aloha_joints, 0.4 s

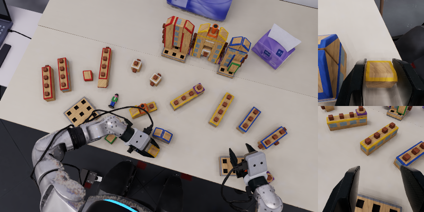R joints -5 -56 -8 -14 37 35 40, 320 -205 112, 68 54 -49, 64 -76 5, 49. L joints -29 53 -51 0 -28 -2 -53, 211 31 27, -8 -86 -50, -100 9 0, 31. Camera 137 -22 857, 26 12 -96, 43 -90 0
[-0.511, 0.919, -0.895, -0.006, -0.493, -0.043, -0.920, 0.37, -0.081, -0.969, -0.144, -0.246, 0.640, 0.607, 0.694, 0.59]

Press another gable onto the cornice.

[-0.529, 1.059, -0.809, -0.236, -0.635, 0.140, -0.844, 0.00, -0.081, -0.969, -0.144, -0.246, 0.640, 0.607, 0.694, 0.59]
